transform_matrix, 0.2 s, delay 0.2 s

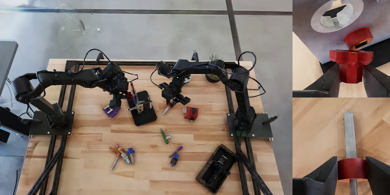R 107 -106 31, -48 18 -86, 67 70 -23, 26. L 132 121 83, -4 -61 -79, -100 5 1, 20. Camera -300 14 1030, 41 1 -91, 1 -100 0
right matrix: -0.562 0.674 -0.480 0.107 0.687 0.703 0.182 -0.106 0.460 -0.227 -0.858 0.031; gripper: 0.026
left matrix: -0.033 -0.999 -0.036 0.132 -0.792 0.049 -0.608 0.121 0.609 0.009 -0.793 0.083; gripper: 0.020

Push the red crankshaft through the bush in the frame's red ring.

right matrix: -0.562 0.673 -0.480 0.107 0.688 0.703 0.181 -0.107 0.460 -0.228 -0.858 0.030; gripper: 0.042
left matrix: -0.034 -0.999 -0.036 0.132 -0.793 0.049 -0.608 0.121 0.609 0.008 -0.793 0.082; gripper: 0.000
